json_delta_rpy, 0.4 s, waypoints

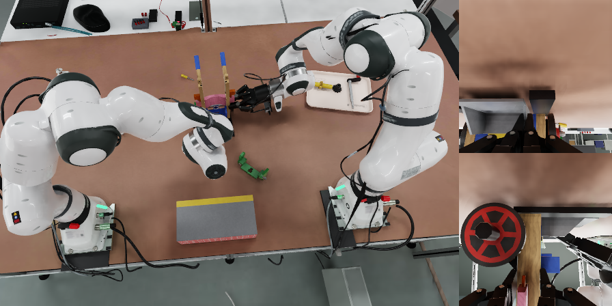R 414 -67 95, -8 96 -26, -100 -8 1, 31. L 344 29 32, 83 5 -56, -6 100 0, 3. Camera -264 -18 1050, 42 -2 -91, -8 -100 -1

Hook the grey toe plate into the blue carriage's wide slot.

{"right": {"position": {"x": 0.6, "y": -0.2, "z": 0.0}, "rotation": {"roll": -0.1, "pitch": 0.1, "yaw": 0.0}, "grip": 0.52}, "left": {"position": {"x": -0.7, "y": 2.0, "z": 0.3}, "rotation": {"roll": 0.0, "pitch": 0.5, "yaw": 0.0}, "grip": 0.20}}
